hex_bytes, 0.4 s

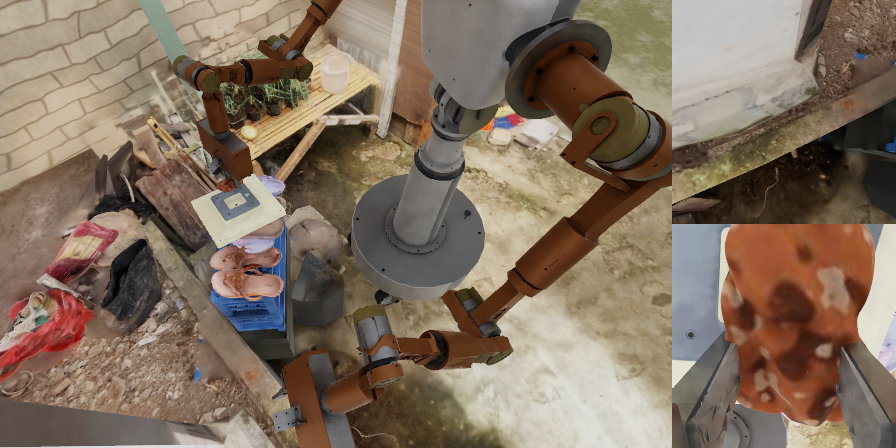R -272 790 595, -4 99 -13, -69 7 72, 28. L -89 740 26, -54 82 -16, -30 -1 96, 83. Base. Camera 1300, 0 86 50, 100 0 0

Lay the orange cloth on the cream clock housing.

8D57A59B28017E5818B908008008008008008000007FF7FF803
